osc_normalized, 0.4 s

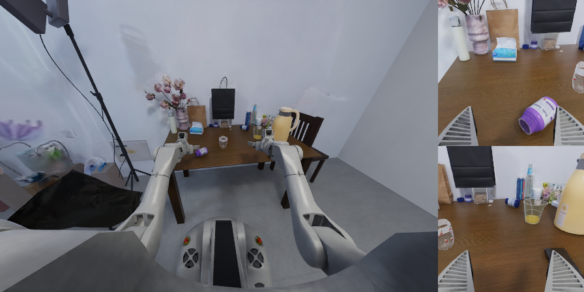R 522 -247 157, 92 -2 -39, -2 -100 1, 119. L 516 234 130, 90 1 -44, 0 -100 -2, 119. Base. Camera -239 26 575, 86 0 -50, 0 -100 0

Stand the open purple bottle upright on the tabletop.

[0.000, 0.000, 0.000, 0.000, 0.000, 0.000, -1.00, 0.000, 0.000, 0.000, 0.000, 0.000, 0.000, -0.98, 0.116, 0.022, -0.059]
